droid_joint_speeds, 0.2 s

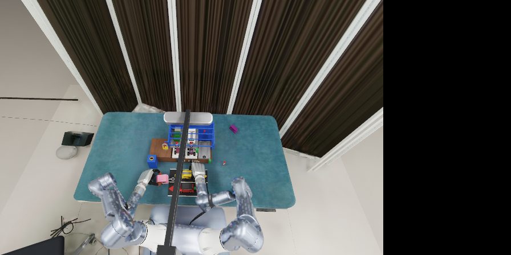R joints 64 -114 20 -89 -17 81 -43, 389 -1 40, -1 70 -71, 100 3 1, 40, tips -23 94 112, -39 127 134, -34 77 77, -48 82 64, -65 80 58. L joints -51 -91 22 -108 42 95 -10, 334 177 67, 10 -79 -61, 99 12 0, 43, tips -5 95 122, 12 128 148, 13 82 72, 32 78 72, 49 80 66. Camera -93 -35 1273, 56 3 -82, 5 -100 0

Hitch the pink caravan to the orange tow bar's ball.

[0.00, 0.00, 0.00, 0.00, 0.00, 0.00, 0.00, 0.76, 0.000, 0.000, 0.000, 0.000, 0.000, 0.000, 0.000, 0.000, 0.000, 0.000, 0.000, 0.000, 0.000, 0.000, 0.000, -0.10, 0.00, -0.21, 0.11, -0.19, -0.16, -0.06, 0.72, 0.000, 0.000, 0.000, 0.000, 0.000, 0.000, 0.000, 0.000, 0.000, 0.000, 0.000, 0.000, 0.000, 0.000, 0.000]
